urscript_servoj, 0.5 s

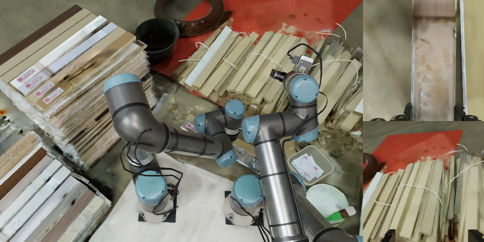R joints -78 -41 -123 -62 75 -152, 344 -317 446, 70 -12 -70, -32 -94 -15, 88. L joints 21 -90 134 -134 -90 54, 262 -123 58, 0 1 -100, 85 -53 -1, 51. Camera -472 22 1418, 54 4 -84, 4 -100 -2
servoj([-1.3659, -0.7221, -2.1447, -1.0824, 1.3070, -2.6565]) # right
rq_move(0) # right
servoj([0.3714, -1.5726, 2.3418, -2.3304, -1.5727, 0.9375]) # left
rq_move(105) # left

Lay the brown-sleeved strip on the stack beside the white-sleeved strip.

servoj([0.4086, -1.5824, 2.2936, -2.2959, -1.5674, 0.9817]) # left
rq_move(221) # left
